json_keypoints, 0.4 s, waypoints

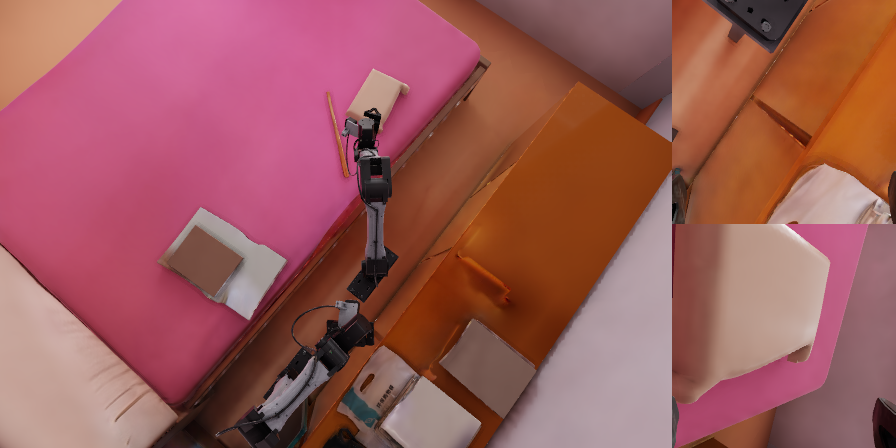R 370 -720 314, 35 -78 -52, 22 -47 85, 98. L -53 -48 505, -12 -36 -93, -76 -56 32, 98. Camera 56 -87 1728, 12 -15 -98, -79 -62 0
{"right": {"points": [327.2, -626.5, 376.5, 356.4, -692.4, 263.9, 382.8, -747.5, 364.6]}, "left": {"points": [-38.6, -5.5, 616.3, -98.3, -81.6, 524.0, -8.1, -15.2, 486.5]}}

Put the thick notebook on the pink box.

{"right": {"points": [327.2, -626.5, 376.5, 356.3, -692.4, 263.8, 382.7, -747.6, 364.6]}, "left": {"points": [-98.1, -129.7, 582.1, -201.3, -206.0, 544.7, -133.1, -164.2, 457.7]}}
